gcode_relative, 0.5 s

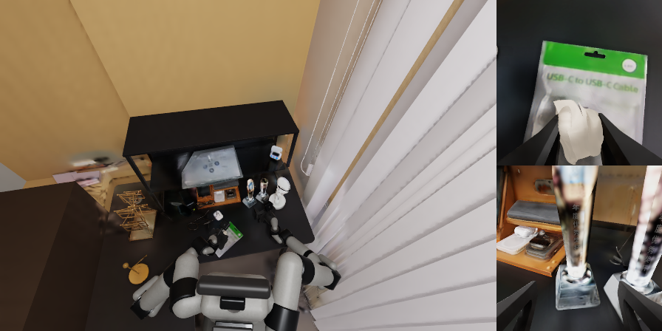R 510 -82 99, 80 59 -13, 59 -81 0, 68. L 338 100 34, 52 -34 -78, -56 -83 -1, 31. Camera -92 -29 1199, 63 2 -78, 5 -100 2

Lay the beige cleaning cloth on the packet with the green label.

T1 G91 G1 X-0.9 Y1.0 Z-0.8 A0.2 B0.0 C0.0 S68.2
T2 G91 G1 X-2.8 Y3.9 Z-6.3 A0.1 B0.2 C-0.7 S0.0
